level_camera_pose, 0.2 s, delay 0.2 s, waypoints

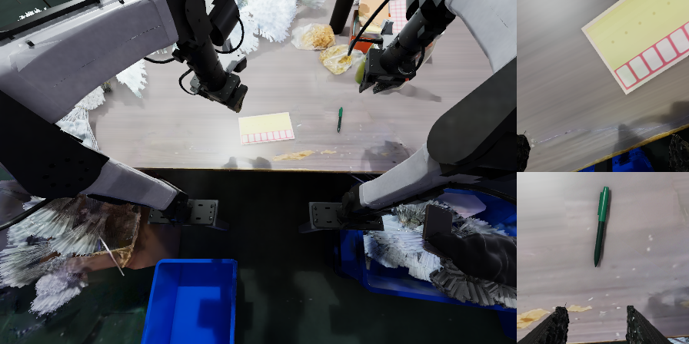R 294 368 391, -1 98 18, 99 3 -14, 36. L -102 371 356, 7 97 21, 88 4 -47, 84. Camera 555, -3 93 37, 100 3 0
R573592348499598518599503486036 L475593339507597521588504453084

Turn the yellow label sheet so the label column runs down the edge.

R573601351501599512599501483036 L485602339504599515583505445084
